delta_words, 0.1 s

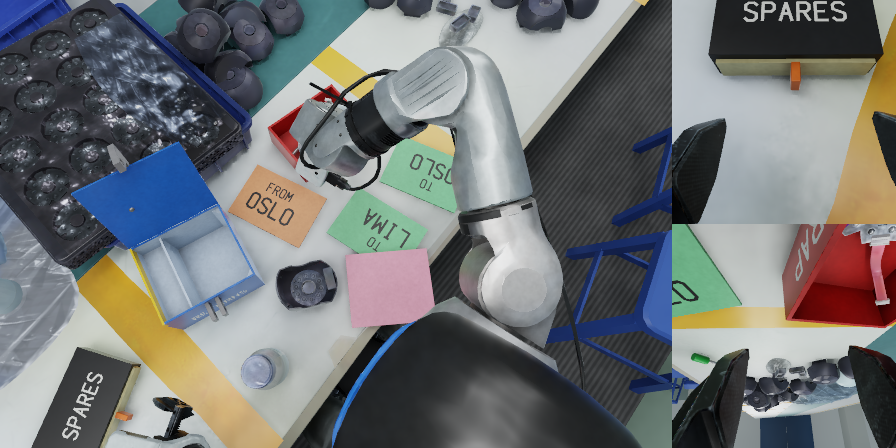R 29 590 352, 29 82 50, -81 -7 59, 54. L -252 627 -95, -73 65 21, 28 0 96, 78. Camera 690, 0 95 31, 100 0 0

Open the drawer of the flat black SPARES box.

R right 0 open 1 L left 12 down 11 away 3 tipaway 0 close 17
